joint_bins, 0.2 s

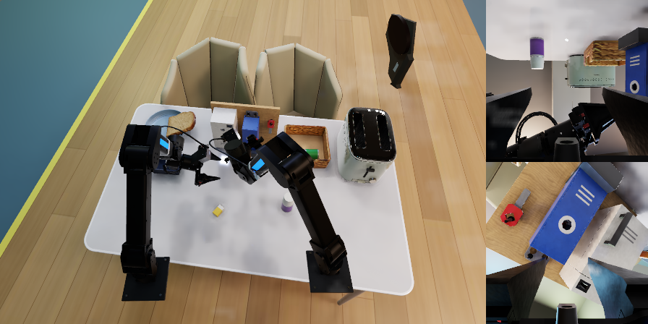R joints 40 128 63 38 38 -15, 479 -42 201, 91 -8 -40, -15 84 -52, 53. L joints -4 141 76 -16 67 81, 386 70 151, -4 -91 -41, 100 -4 1, 83. Camera -191 -28 1101, 54 0 -84, -4 -100 -3

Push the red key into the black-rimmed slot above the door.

124 123 125 124 118 98 158 128 128 128 128 128 128 254
